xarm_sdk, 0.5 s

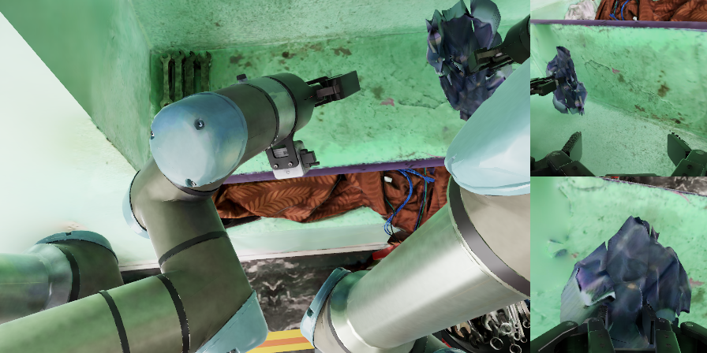R 582 -408 134, 32 9 -94, -25 97 1, 39. L 414 -59 283, 64 -43 -63, 5 85 -53, 87. Camera 73 1 759, 38 3 -93, 4 -100 -1
right.set_servo_cartesian([582.1, -407.5, 134.2, 179.5, 19.2, -165.6])
right.set_gripper_position(377)
left.set_servo_cartesian([413.9, -59.2, 283.0, -140.1, 34.7, -158.2])
left.set_gripper_position(848)

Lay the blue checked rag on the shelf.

right.set_servo_cartesian([572.4, -344.7, 150.5, 179.5, 33.9, -124.6])
right.set_gripper_position(0)
left.set_servo_cartesian([514.6, -147.1, 263.9, -129.3, 24.4, -154.9])
